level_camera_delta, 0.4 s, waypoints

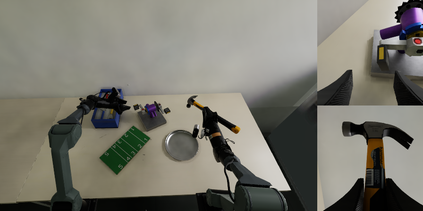R 229 613 478, -12 1 99, -1 -100 1, 26. L -205 756 638, 70 59 40, 51 -3 -86, 49. Camera 895, 0 77 64, 100 0 0

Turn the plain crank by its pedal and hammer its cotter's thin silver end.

R500500500500500500474 L514505492498506497501
